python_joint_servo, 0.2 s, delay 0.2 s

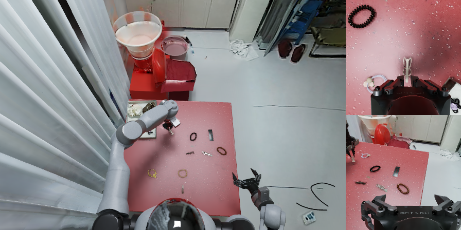R joints -121 72 72 135 19 -33 -37, 301 -349 203, 79 19 -59, 26 -97 3, 102. L joints 164 84 -81 -44 -18 -12 58, 599 64 33, 1 0 -100, -64 77 0, 16. Camera 33 3 1357, 46 3 -89, 5 -100 -1
right.servo_j([-2.104, 1.260, 1.250, 2.359, 0.334, -0.569, -0.640])
right.gripper.move(0.102)
left.servo_j([2.867, 1.462, -1.405, -0.776, -0.311, -0.201, 1.011])
left.gripper.move(0.016)

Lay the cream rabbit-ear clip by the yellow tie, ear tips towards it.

left.servo_j([2.836, 1.446, -1.411, -0.815, -0.318, -0.192, 1.024])
left.gripper.move(0.000)
